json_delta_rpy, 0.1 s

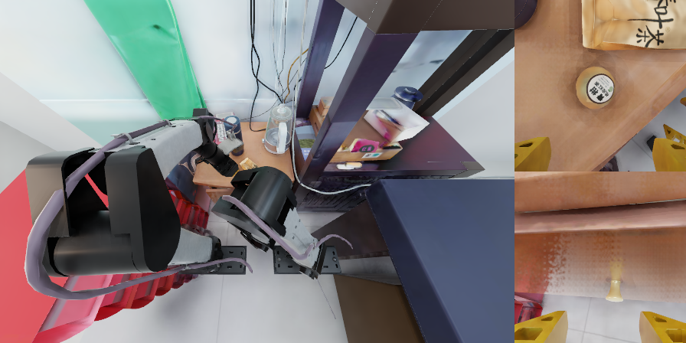R 214 60 295, 76 24 -60, 13 -97 -22, 41. L 313 122 446, 22 -24 -95, -71 -70 2, 57. Camera 0 5 914, 52 0 -85, 0 -100 -1

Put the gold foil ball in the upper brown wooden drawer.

{"right": {"position": {"x": 1.6, "y": 0.3, "z": -2.9}, "rotation": {"roll": -0.1, "pitch": -0.3, "yaw": 0.0}, "grip": 0.38}, "left": {"position": {"x": 2.6, "y": -0.7, "z": -5.2}, "grip": 0.55}}
